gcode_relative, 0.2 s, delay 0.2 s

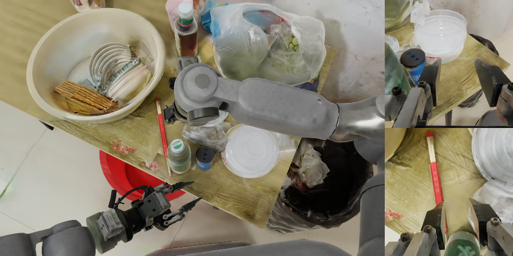R 445 29 80, 17 17 -97, 7 -98 -16, 30. L 246 4 138, 35 -84 -41, -92 -39 0, 39. Camera 108 23 962, 34 -4 -94, -11 -99 0

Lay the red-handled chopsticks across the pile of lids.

T1 G91 G1 X-3.3 Y8.2 Z-8.0 A0.1 B-0.1 C-0.1 S30.7
T2 G91 G1 X0.0 Y0.0 Z0.0 A0.0 B0.0 C0.0 S40.2
